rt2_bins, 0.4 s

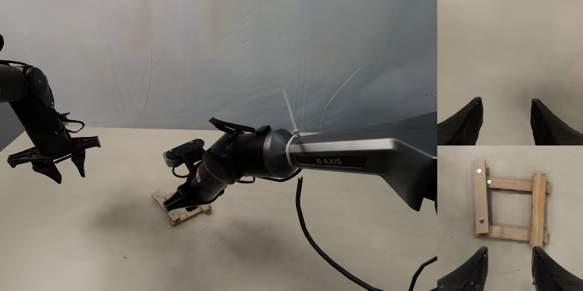R 326 53 94, 35 29 -89, 60 -80 -3, 41. L 369 342 120, 0 -1 -100, 42 -91 1, 43. Camera -1 5 507, 78 -1 -63, 1 -100 2

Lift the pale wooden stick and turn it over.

0 137 151 116 121 132 135 153 128 128 127 128 128 128 144
